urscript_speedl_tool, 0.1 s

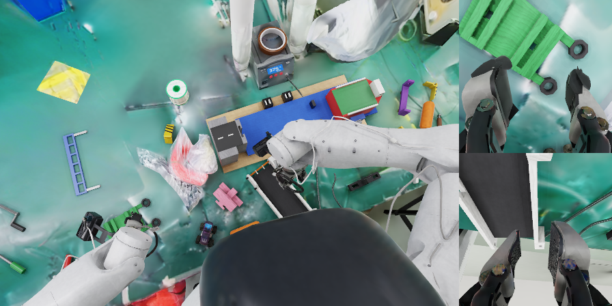R 188 951 133, 16 97 -21, 79 0 61, 27. L -286 949 1, -27 93 26, 39 -14 91, 47. Camera 1044, 0 98 22, 100 0 0

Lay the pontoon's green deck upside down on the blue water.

speedl(in_tool([0.007, 0.018, -0.008, -0.07, 0.03, -0.01]), a=5) # right
rq_move(201) # right
speedl(in_tool([-0.075, 0.020, 0.007, 0.20, -0.14, -0.10]), a=5) # left
rq_move(158) # left
